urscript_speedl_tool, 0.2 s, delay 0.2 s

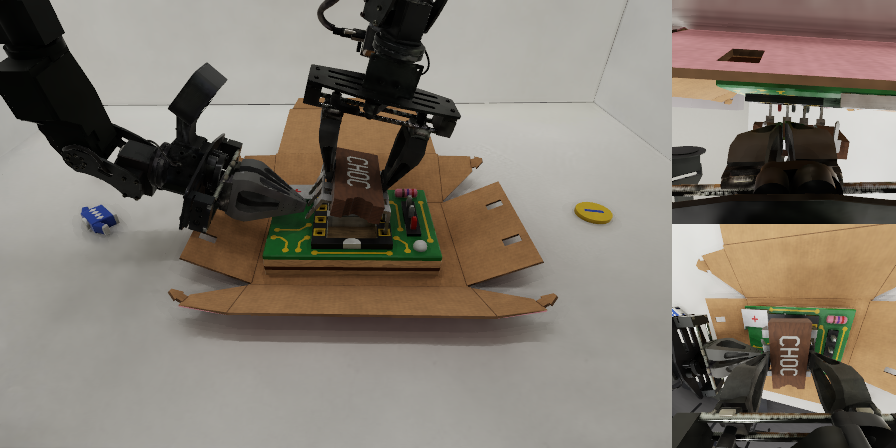R 22 226 396, -24 97 3, 97 24 -2, 52. L -56 253 379, 94 34 -2, 0 5 100, 0. Camera 320, -1 60 80, 100 1 0

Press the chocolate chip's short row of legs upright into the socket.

speedl(in_tool([0.002, 0.001, -0.001, 0.00, 0.00, 0.00]), a=5) # right
rq_move(140) # right
speedl(in_tool([0.001, 0.003, -0.001, 0.00, 0.01, 0.02]), a=5) # left
rq_move(255) # left
